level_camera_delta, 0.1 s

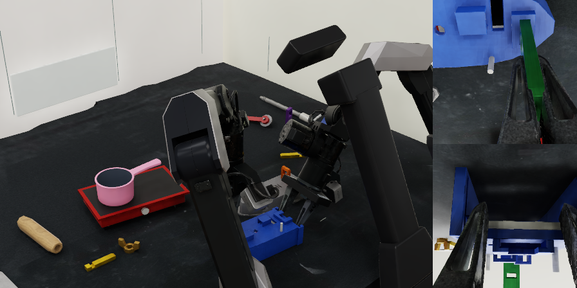R 156 806 1115, -46 83 -33, 59 0 -81, 50. L 21 735 1023, 1 100 0, -81 0 -59, 8. Camera 843, 0 49 87, 100 0 0

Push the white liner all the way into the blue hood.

R506499506500501501500 L500501501500500499492
